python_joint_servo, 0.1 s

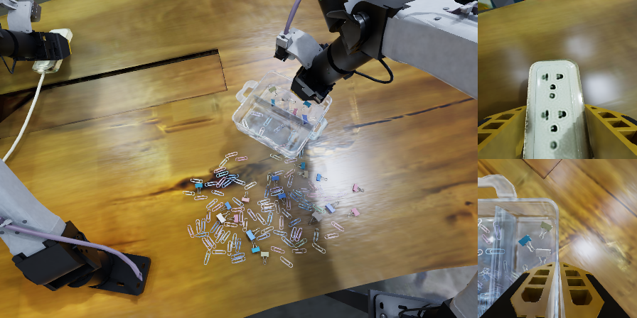R joints 28 119 96 -46 -15 -32, 406 -44 95, 18 40 -90, 89 -45 -2, 2. L joints 36 133 102 -23 21 23, 502 599 56, 65 4 -76, 9 -100 3, 62. Camera 48 -1 563, 36 12 -92, 15 -99 -7
right.servo_j([0.486, 2.081, 1.680, -0.799, -0.267, -0.562])
right.gripper.move(0.002)
left.servo_j([0.624, 2.325, 1.787, -0.409, 0.365, 0.400])
left.gripper.move(0.062)

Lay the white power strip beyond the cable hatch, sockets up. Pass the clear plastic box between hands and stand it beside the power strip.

right.servo_j([0.550, 2.126, 1.790, -0.856, -0.340, -0.666])
right.gripper.move(0.000)
left.servo_j([0.660, 2.431, 2.001, -0.463, 0.254, 0.278])
left.gripper.move(0.021)
